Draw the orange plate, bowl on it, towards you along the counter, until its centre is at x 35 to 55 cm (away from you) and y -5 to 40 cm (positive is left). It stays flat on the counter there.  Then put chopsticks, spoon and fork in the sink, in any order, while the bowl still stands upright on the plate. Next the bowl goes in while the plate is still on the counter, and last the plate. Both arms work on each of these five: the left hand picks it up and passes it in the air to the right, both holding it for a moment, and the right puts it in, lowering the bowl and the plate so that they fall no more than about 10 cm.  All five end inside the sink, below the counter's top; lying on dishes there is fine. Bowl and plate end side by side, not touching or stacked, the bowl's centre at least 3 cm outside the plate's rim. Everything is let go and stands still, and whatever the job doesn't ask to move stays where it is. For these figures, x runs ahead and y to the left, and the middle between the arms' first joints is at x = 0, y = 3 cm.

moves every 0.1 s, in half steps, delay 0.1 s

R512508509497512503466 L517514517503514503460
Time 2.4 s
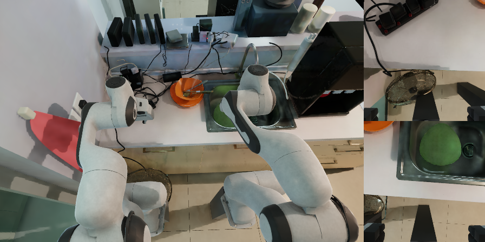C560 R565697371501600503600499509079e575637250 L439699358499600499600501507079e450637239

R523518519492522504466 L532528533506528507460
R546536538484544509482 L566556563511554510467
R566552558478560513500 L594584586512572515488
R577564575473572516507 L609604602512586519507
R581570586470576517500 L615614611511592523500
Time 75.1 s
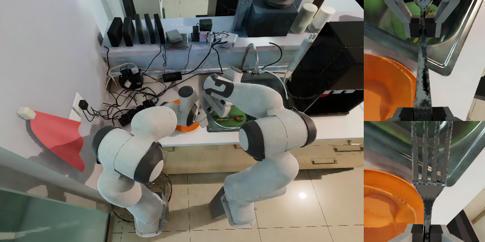C560 R534738400462589477550499414006e568630310 L517739391522597513550500413015e458630295

R501502498500500500494
R501502498500500500494
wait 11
L500500500500500500521
L500500500500500500521
L500498500500500500521
hold
R500492506
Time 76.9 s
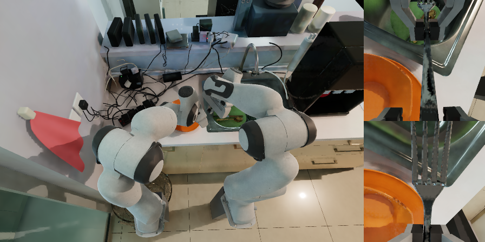C560 R534739399462589476551499414006e568630310 L517739391522597513550500413036e458630295

R499492508
R499492508
R497494508
R498496506
R498498506 L494494498
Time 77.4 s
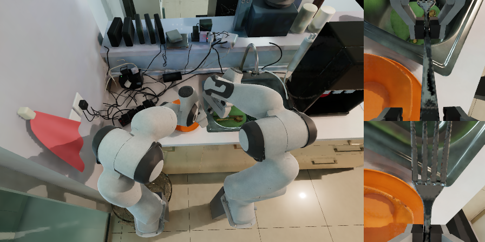C560 R534738399462589477551499414006e568630309 L517739391522597513550500413036e458630295

R498498506 L488490493
R519498518 L474482488498498499500
R538498529 L460474481498496499500
R580506549503510499494 L443472487492484493500
R612512565501518498494 L431474491487472489500
R636528571501532498494 L421478505482460485500
R645542575499542497494 L422482514477452483500
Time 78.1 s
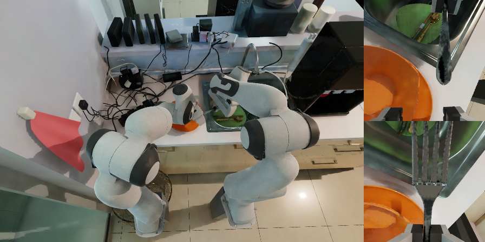C560 R545738403461590481545500411006e570631310 L511735392525596512557496418036e455629293

R642556578499550497494 L429486519475448480500
R635562578497552497494 L437488521473448480500
R615582581496552499494 L442486525473448480500
R599596584497550501494 L442486530473448480500
R566624582497538501494 L441488532473448480500
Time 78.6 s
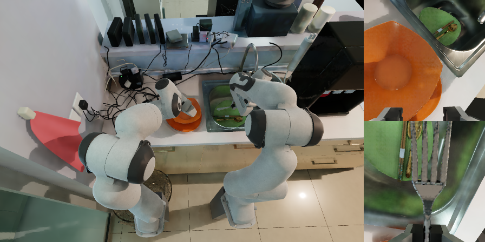C560 R573746411460591493519501402006e575633318 L497733397534594509578477442036e451629292

R540648581496528500494 L443492534474448478500
R514662582495516502494 L443502534472448477500
R502670588497510503494 L442510536472448477500
R493668600499506504494 L442526536471450474500
R491664612 L441538538471452474500
